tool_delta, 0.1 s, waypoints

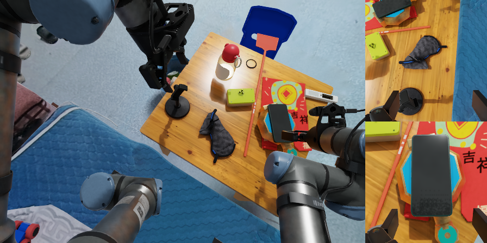R 401 657 211, 0 91 41, 100 -1 1, 87. L -13 422 285, 37 91 -17, -41 0 -91, 87. Camera 811, 0 93 36, 100 0 0

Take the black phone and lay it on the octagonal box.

done
